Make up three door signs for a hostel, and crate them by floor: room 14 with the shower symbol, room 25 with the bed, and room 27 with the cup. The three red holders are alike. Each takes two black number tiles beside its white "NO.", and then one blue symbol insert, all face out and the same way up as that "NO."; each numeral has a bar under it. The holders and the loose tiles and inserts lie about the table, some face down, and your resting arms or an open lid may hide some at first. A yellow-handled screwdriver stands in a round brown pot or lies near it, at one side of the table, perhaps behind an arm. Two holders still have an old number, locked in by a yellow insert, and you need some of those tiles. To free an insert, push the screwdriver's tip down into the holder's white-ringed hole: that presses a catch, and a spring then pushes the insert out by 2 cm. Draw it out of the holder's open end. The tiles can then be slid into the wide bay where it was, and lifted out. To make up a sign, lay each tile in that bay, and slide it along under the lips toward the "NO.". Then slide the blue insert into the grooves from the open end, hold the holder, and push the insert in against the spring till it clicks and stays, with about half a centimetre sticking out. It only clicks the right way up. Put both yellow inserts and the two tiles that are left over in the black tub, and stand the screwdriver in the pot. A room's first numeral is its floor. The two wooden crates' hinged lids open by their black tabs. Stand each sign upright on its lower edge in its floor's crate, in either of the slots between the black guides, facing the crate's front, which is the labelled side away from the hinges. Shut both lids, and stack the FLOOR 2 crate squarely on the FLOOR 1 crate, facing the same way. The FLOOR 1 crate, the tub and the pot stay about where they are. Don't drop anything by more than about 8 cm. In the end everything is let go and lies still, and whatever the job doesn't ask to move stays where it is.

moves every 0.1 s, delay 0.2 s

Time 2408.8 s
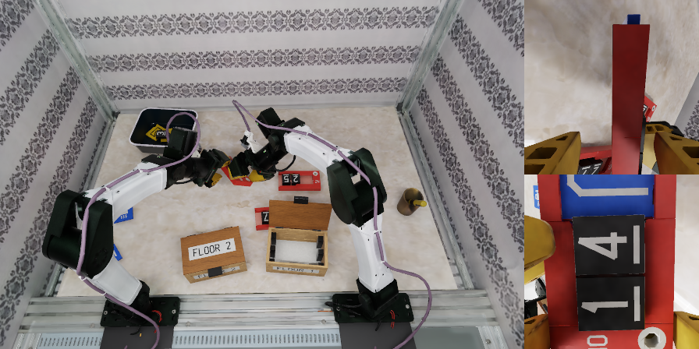C556 R478695373430569483562571533070 L467691381555570545554429545044

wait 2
L498501501
L496502502
L496502502
L497502501
L498502501
L498502501
L498502501
L498502501
L498502501
L498502501
L498502501
L499502500
L500502500
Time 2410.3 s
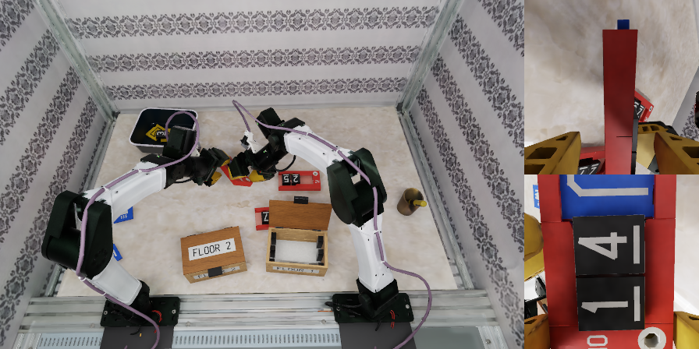C556 R478695372430569483562571533070 L467691381555570546553428545044

L501502499
L501502499
L501502499500500500464
L501502499500500500464
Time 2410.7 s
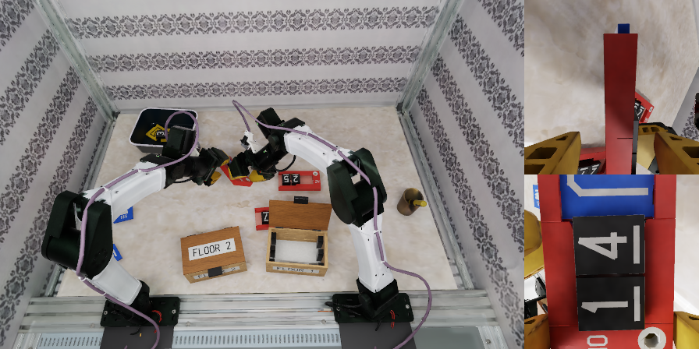C556 R478695372430569483562571533070 L467691381555570546554428545044

L501502499499500500481
L500502499499500500493
L500502499499500500493
L500502499499500500493
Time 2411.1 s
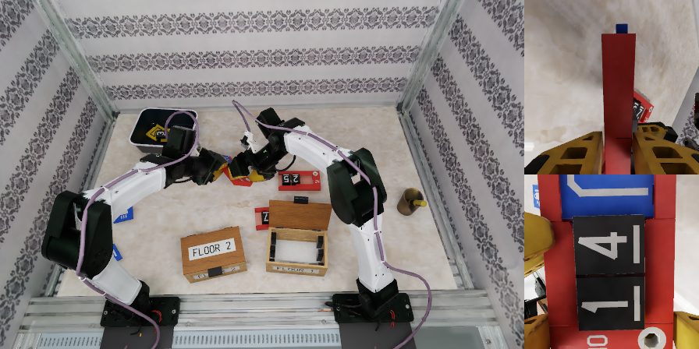C556 R479695372430570483562571533070 L467691381555570546554428544016

L500502499
L500502499
R500501500500500500522 L500502499
R500501500500500500522 L500502499
R500501500500500500515 L501502500
hold
R501502500
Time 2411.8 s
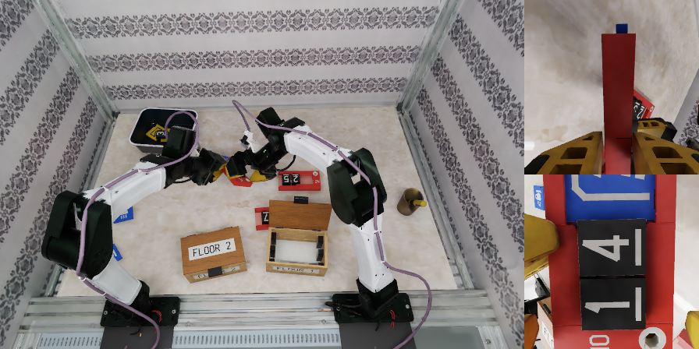C556 R478694373430569484562571534090 L467691381555570545554429545016

R501502499
R510498498498499499500
R519494495496499498500
R525485497496499498500
R528478500497500498500
R526474500
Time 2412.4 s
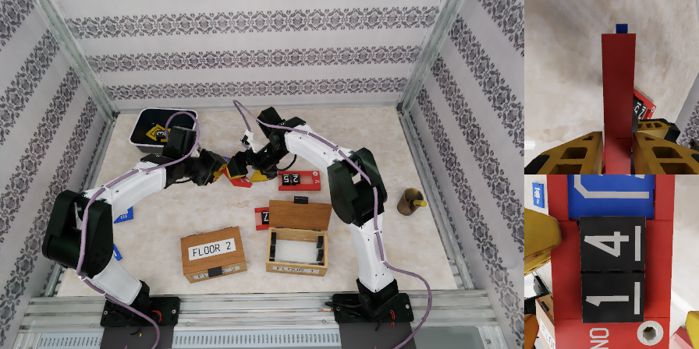C556 R481694373431570483563570534090 L467691381555571545554429545016

R520477496
R516480493500500500500
R514482494501501500500
R511483495
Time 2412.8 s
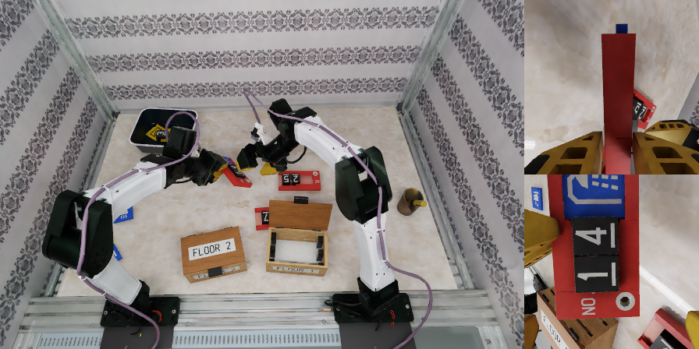C556 R487690376432571484564569534090 L467691381555571545554429545016

R507491493
R503500491
R500504489
R499506488497500499500
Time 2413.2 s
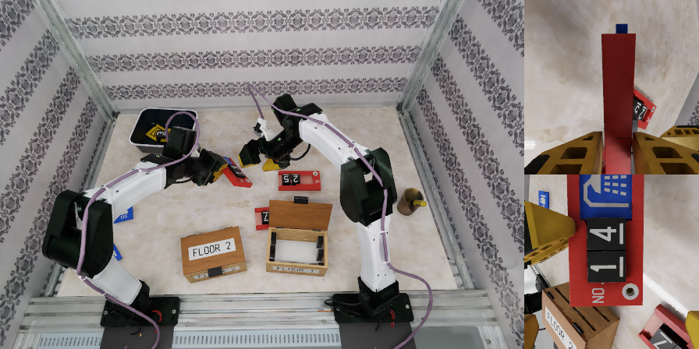C556 R488686377430570487563569536090 L467691381555571545554429545016

R498506489497500499500
R496503490
R496501492
R497501492
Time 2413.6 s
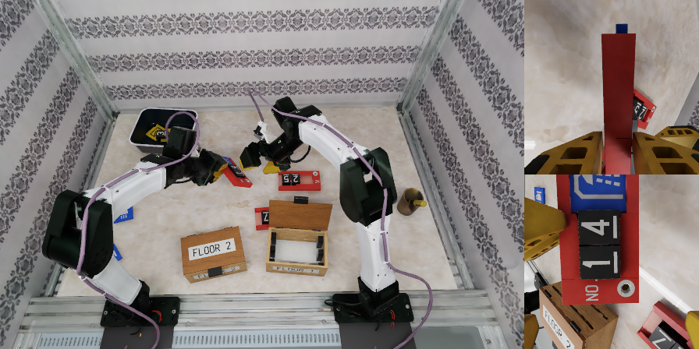C556 R488688375431571485563569535090 L467692381555571545554429545016

R499500493
R499500493
R499500493
R499500493
